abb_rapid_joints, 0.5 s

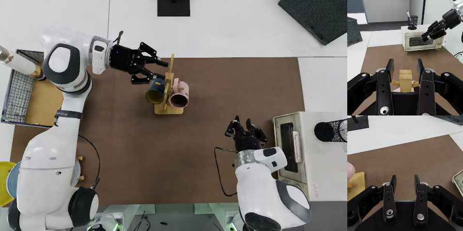R joints 0 -24 17 -142 -48 154 73, 547 -254 282, 74 -20 -64, -27 -96 -1, 40. L joints -14 49 10 -44 -85 82 94, 708 37 372, -20 -96 -21, -98 20 1, 41. Camera 479 12 882, 15 -1 -99, -2 -100 1
T_ROB_R: MoveAbsJ [0.5,-23.7,17.1,-141.6,-47.8,153.7,73.3], vmax, fine, tool0;
T_ROB_R: g_MoveTo 39.7;
T_ROB_L: MoveAbsJ [-13.7,49.1,10.3,-44.0,-85.1,82.4,93.6], vmax, fine, tool0;
T_ROB_L: g_MoveTo 41.3;

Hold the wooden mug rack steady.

T_ROB_R: MoveAbsJ [1.2,-13.4,23.4,-133.0,-47.9,150.4,76.8], vmax, fine, tool0;
T_ROB_R: g_MoveTo 40.1;
T_ROB_L: g_MoveTo 41.2;
